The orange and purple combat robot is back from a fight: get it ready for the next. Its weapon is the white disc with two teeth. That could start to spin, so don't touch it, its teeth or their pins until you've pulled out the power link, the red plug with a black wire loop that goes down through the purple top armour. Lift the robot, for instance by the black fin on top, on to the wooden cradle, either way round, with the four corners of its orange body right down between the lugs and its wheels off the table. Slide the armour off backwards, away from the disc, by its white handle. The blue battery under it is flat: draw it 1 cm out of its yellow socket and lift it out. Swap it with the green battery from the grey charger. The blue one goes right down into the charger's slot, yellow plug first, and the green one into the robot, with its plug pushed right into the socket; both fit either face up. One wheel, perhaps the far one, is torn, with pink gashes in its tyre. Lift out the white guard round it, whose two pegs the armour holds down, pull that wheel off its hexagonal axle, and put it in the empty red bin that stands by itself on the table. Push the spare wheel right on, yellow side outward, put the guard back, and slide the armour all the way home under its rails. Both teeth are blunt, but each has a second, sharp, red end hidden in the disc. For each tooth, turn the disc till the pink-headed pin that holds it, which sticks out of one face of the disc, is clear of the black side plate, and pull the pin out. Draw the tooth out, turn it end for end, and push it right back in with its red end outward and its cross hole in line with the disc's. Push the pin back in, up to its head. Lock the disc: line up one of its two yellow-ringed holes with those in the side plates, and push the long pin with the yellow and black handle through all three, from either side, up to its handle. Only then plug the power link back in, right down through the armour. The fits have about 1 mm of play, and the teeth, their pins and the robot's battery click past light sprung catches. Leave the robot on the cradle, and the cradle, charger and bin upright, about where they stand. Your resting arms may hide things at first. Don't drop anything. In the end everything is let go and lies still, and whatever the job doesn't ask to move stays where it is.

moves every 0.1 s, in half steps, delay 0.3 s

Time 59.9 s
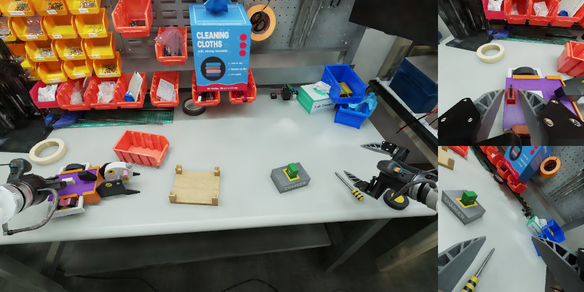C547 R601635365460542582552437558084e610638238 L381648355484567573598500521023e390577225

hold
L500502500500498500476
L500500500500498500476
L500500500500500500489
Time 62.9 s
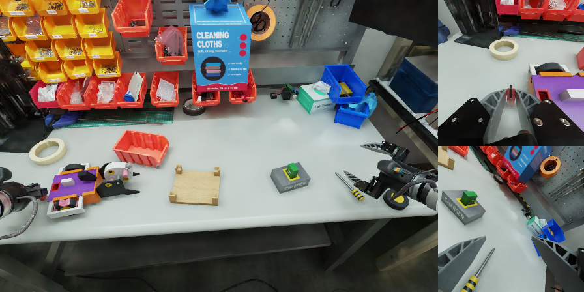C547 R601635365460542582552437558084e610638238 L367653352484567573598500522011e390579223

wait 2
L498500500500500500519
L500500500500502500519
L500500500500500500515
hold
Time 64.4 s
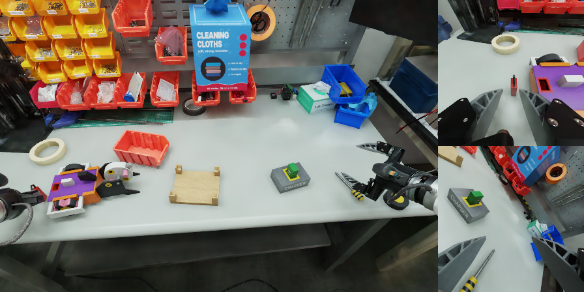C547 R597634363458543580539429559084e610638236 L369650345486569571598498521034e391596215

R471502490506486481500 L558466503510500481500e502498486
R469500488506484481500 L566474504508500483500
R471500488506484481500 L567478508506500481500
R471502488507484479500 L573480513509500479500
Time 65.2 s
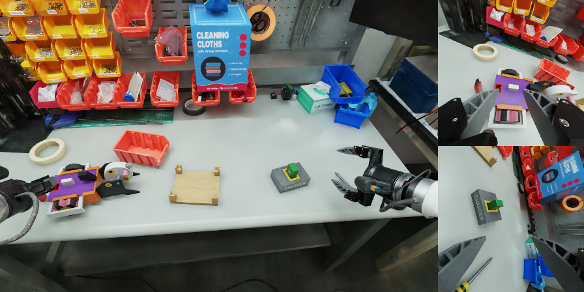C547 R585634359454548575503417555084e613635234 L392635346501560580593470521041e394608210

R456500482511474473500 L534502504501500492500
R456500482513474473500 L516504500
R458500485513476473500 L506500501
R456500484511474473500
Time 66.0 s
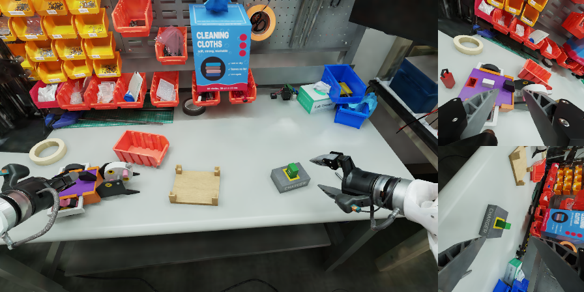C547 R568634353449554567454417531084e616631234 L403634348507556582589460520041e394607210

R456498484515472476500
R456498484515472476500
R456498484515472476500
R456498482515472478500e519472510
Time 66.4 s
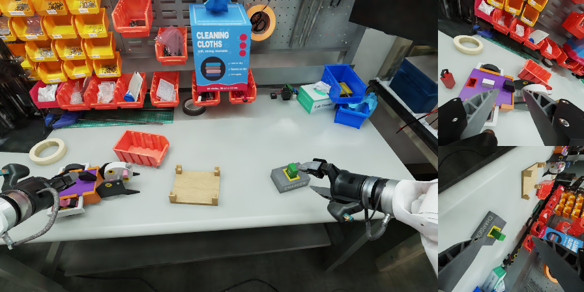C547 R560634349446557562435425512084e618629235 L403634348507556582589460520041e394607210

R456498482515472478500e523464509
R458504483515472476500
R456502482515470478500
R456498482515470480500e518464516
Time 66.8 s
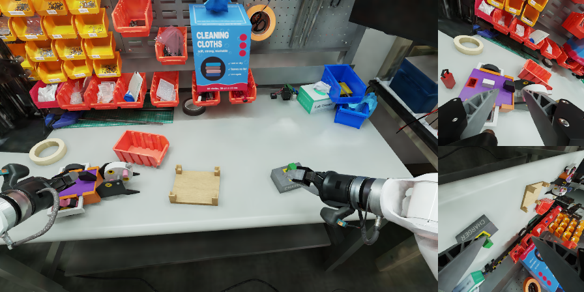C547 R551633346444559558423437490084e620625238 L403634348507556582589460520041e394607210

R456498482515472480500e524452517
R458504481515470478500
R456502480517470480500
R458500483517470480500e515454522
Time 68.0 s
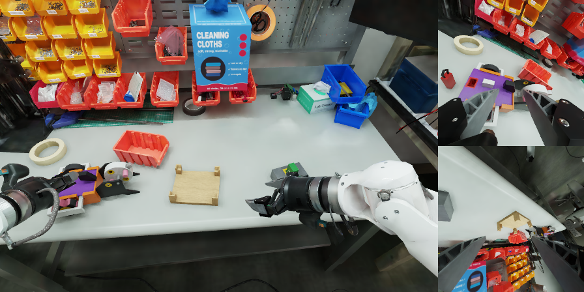C547 R525632337438566543434486427084e626606251 L403634348507556582589460520041e393606210

R481502492507486495500e501482512
R487506492507488493500
R489502495505492495500
R485500494504492497500
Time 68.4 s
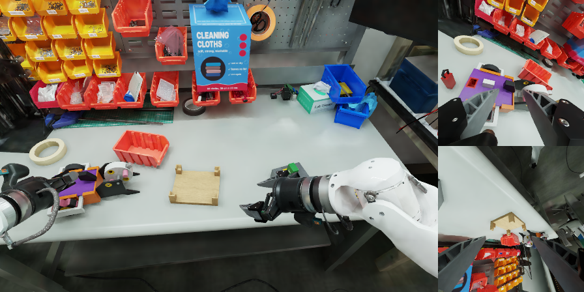C547 R521633335438567540441493420084e625605255 L403634348507557582589460520041e393605209

R485498494506490497500e501482510
R487500492504490497500e503474508
R497504496500496496500
hold
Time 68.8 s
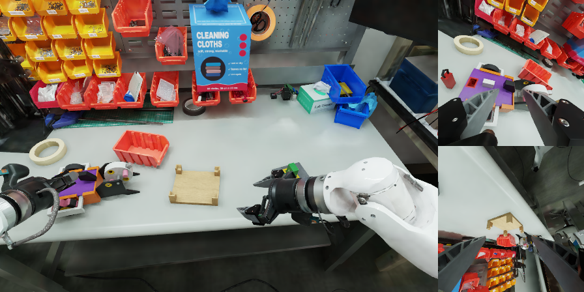C547 R518632334437567539446498416084e625604257 L403634348507556582589460520041e393605209

hold
hold
hold
L503518512
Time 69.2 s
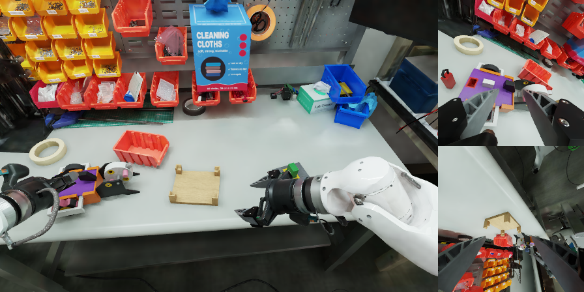C547 R518633333437568538448500415084e625602258 L403634348507556582589460520041e393605210

L503534525
L503544527
L501540526
L502534520
L500526516
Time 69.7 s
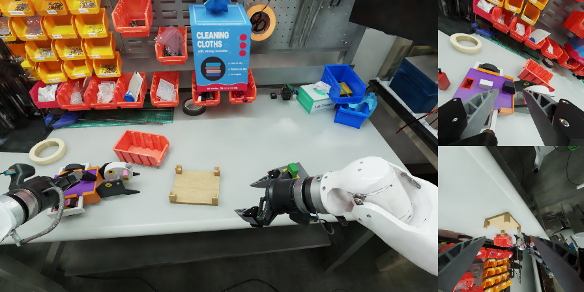C547 R518633333438568538448500415084e625602258 L403639352507556583589459520041e392600212

L500518516
L498514514
L499516510
L500516504
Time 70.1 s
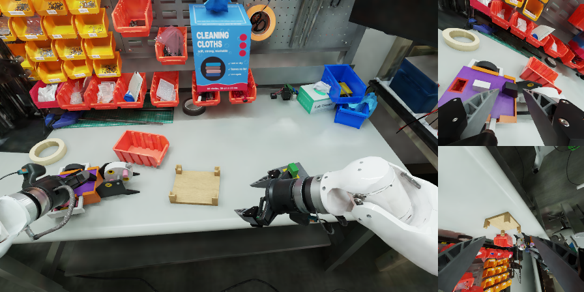C547 R518633333438568538448500415084e625602258 L404643357507556583589459520041e390590217

L500514504
L499512508
L499512510
L499508506
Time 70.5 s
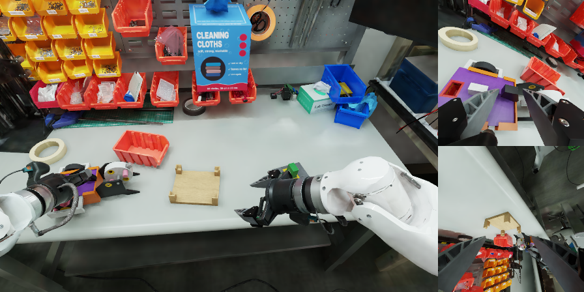C547 R518633333438568538448500415084e625602258 L404645359507556583589459520041e390581222

hold
hold
hold
hold
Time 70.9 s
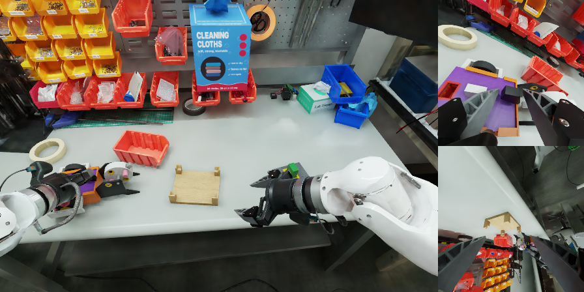C547 R518633333438568538448500415084e625602258 L404647360507557582589460520041e390577225

L500500500500500498460
L500500500500500498460
L500500498500500500468
L500500498500500500468
L500500500500500500468
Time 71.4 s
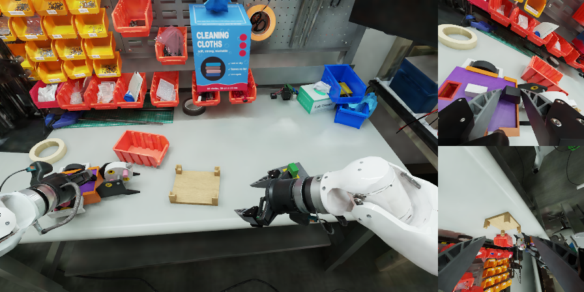C547 R518633333438568538448500415084e625602258 L404647360507556582589459520032e390577225

L500476500
L500452500
L501430504
L503416510508500501490
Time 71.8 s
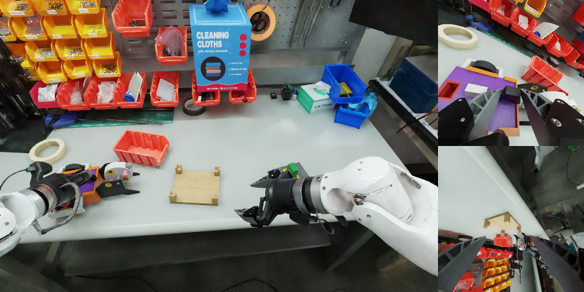C547 R518633333438568538448500415084e625602258 L404646359507558581589460521032e390579224

L503428512508500499490
L503442510506500499490
L501464508
L499474508
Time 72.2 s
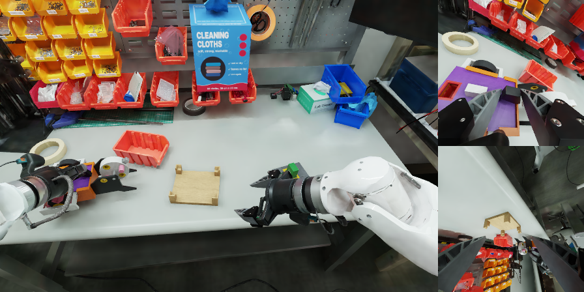C547 R518633333438568538448500415084e625602258 L404636359507558581589460521032e390581221

L501482506
L499482506
L499484508
L501482508
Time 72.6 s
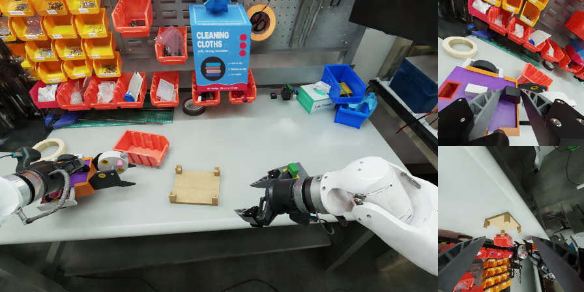C547 R518633333438568538448500415084e625602258 L404634359507558581589459521032e390581221

L499486506
L500494502
hold
hold
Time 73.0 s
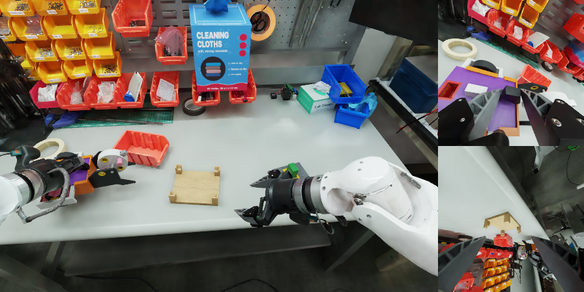C547 R518633333438568538448500415084e625602258 L404632359507557582589459520032e390581221

hold
L510474501500502500490
L520448500500504500490
L550428504502508500490
L572424505500510500490
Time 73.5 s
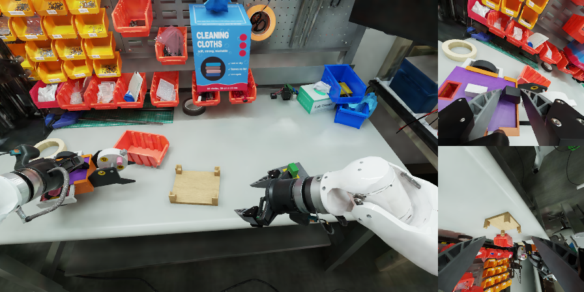C547 R518633333438568538448500415084e625602258 L404631359507557582589459521032e390580221

L582452502500510502490
L576476501500508502490
L575498499498506500490
L577502499498508502490
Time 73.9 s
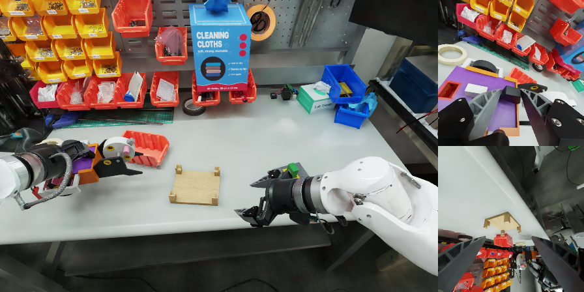C547 R518633333438568538448500415084e625602258 L416617360512556582590459515032e391574223

L577504499498508502490
L577506499498506500490
L575508499498506500490
L575508499498508502490
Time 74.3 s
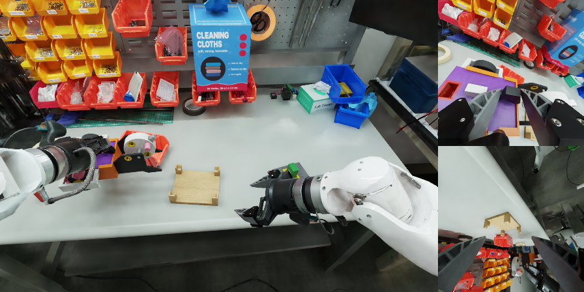C547 R518633333438568538448500415084e625602258 L429616361515556581590459512032e393567226

L575510499498508502490
L574510501500506500490
L575512499500506500490
L575512499498508502490
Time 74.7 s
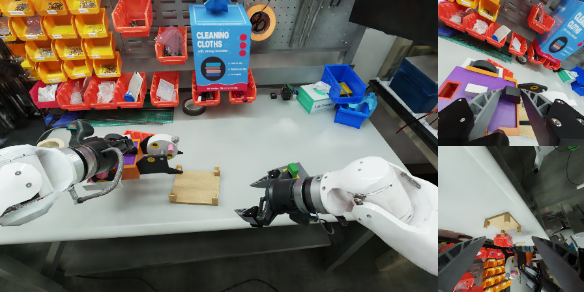C547 R518633333438568538448500415084e625602258 L446616361519557580591459508032e396559233

L575512499498508502490
L574512501500506500490
L575516499498506500490
L573520499498508500490
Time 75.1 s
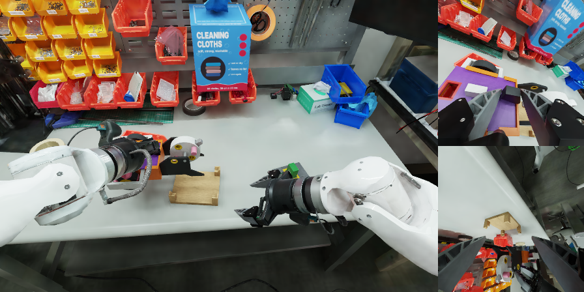C547 R518633333438568538448500415084e625602258 L461618361522557579591459504032e401554241

L572520501500508500490
L572520501498506500490
L573526499498506502490
L564530502500506502490
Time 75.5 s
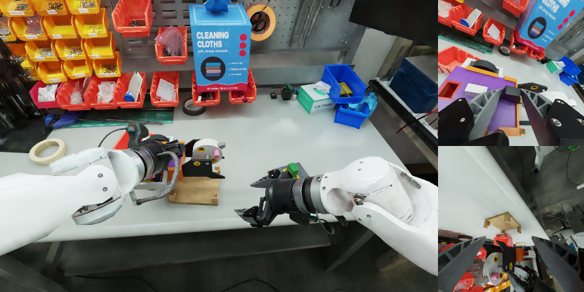C547 R518633333438568538448500415084e625602258 L476620362526556578591459499032e407550250

L554530503e521514545
L534522502498504500490e508518531
L524522503
L515526506
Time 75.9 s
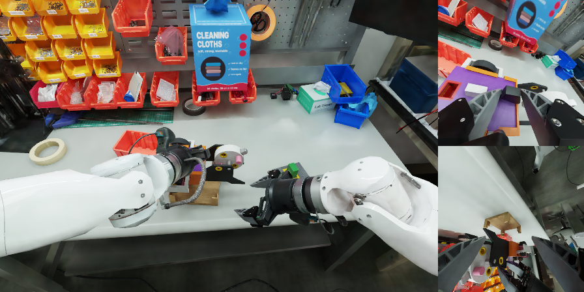C547 R518633333438568538448500415084e625602258 L490625361528557577592460496032e413549258

L514530502500502500490
L510524503
L506520503
L502516502
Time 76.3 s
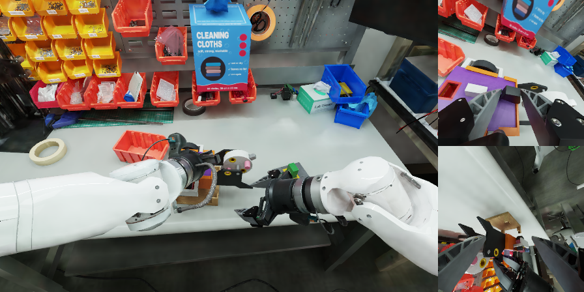C547 R518633333438568538448500415084e625602258 L494629361530557576591459494032e415551263

L500516502
L498516504e495516505
L496520501e493516505
L496518503
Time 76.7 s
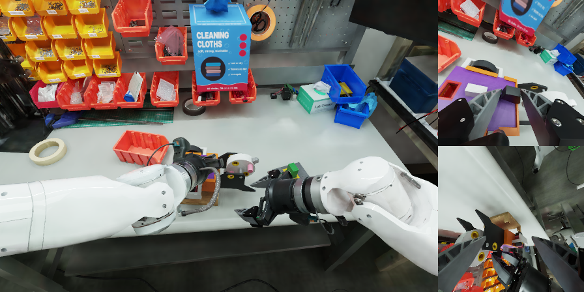C547 R518633333438568538448500415084e625602258 L496632362530557576591459494032e416552265

L496510503
L496506503
L496504501
L496504501
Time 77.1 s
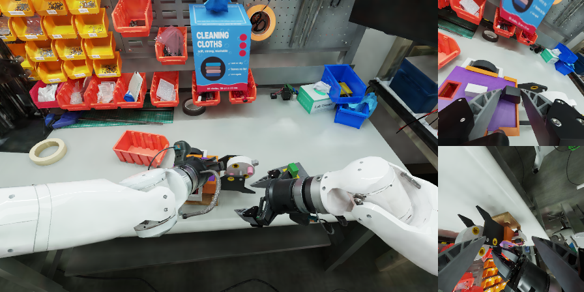C547 R518633333438568538448500415084e625602258 L496635362530557576591459494032e415554266

L496504501
L496504501
hold
hold
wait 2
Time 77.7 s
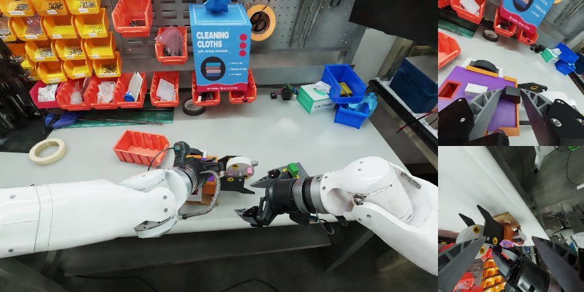C547 R518633333438568538448500415084e625602258 L495635362530557576591459494032e415554267

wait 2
L502506502
L502512502
L502512500
L502510498
L502506500
L502510500
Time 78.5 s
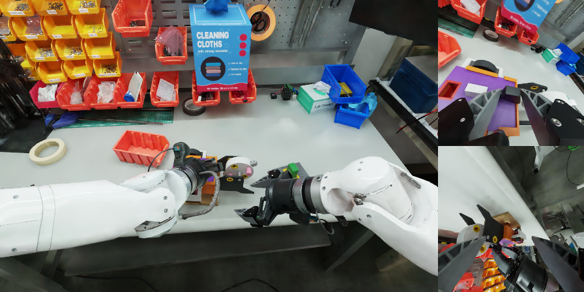C547 R518633333438568538448500415084e625602258 L495637362530557576591459495032e416555267

L502514500
L502514498
L502514498
L502514498
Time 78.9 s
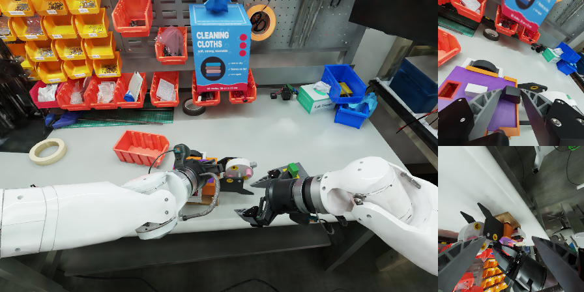C547 R518633333438568538448500415084e625602258 L495639362530557576591459495032e416556268

L502512498
L502506498
L502504498
L502504498
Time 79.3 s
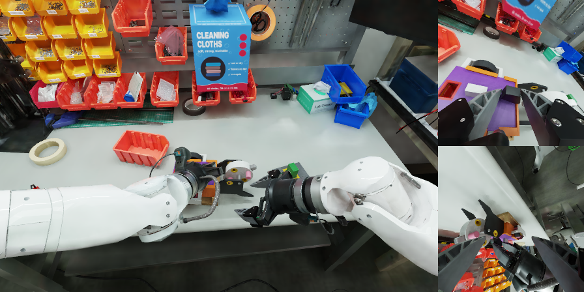C547 R518633333438568538448500415084e625602258 L495641362530557577591459494032e416556269

L502504498
L500504498
L500504498
L500504498
L500504498
L500504498498502502514
L500504498498502502509
L500504498500500500508
L501508494
L501512492
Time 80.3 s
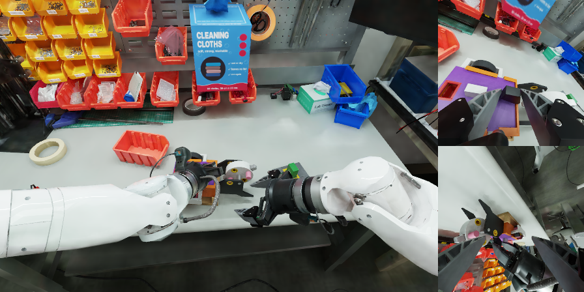C547 R518633333438568538448500415084e625602258 L495640363531556577591459494042e416557269

L499508494
L493490475
L487472454
L480464451501500510500
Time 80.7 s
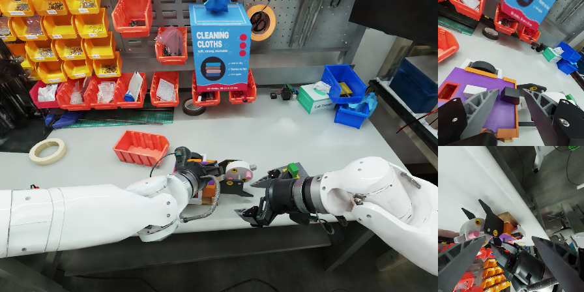C547 R518633333438568538448500415084e625602258 L495641363531557577591459494041e416556268

L475468457502500518500
L470476478503500527500
L466486494502500531500
L476490501503500525500
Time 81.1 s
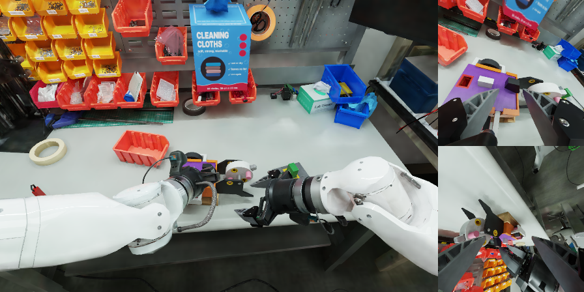C547 R518633333438568538448500415084e625602258 L492636353526559576594466494041e414552263

L479492504502500518500
L481496504500502518500
L481494506502500516500
L483492506502500514500
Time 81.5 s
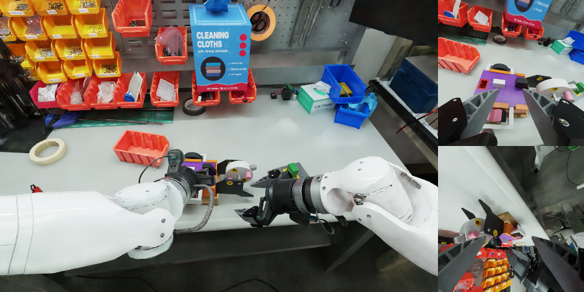C547 R518633333438568538448500415084e625602258 L486634352515562577598483494041e417546261

L487494504501500512500
L487494504501500512500
L485496504501500512500
L488496503501500510500
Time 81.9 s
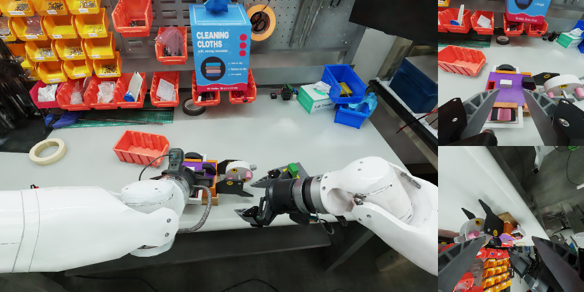C547 R518633333438568538448500415084e625602258 L483634353509564576600494494041e420543261

L494494503
L498494504
L500496504
L500496504
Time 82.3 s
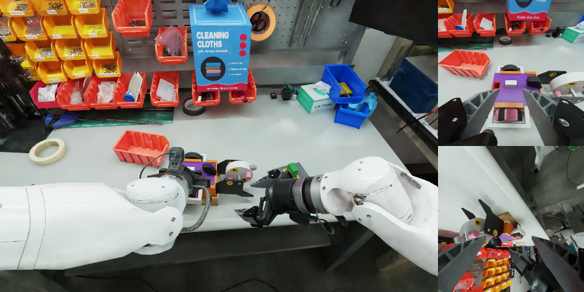C547 R518633333438568538448500415084e625602258 L481634353505565576600500493041e421542261

L500496504
L500498504
L500498502
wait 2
L500518514500500500495
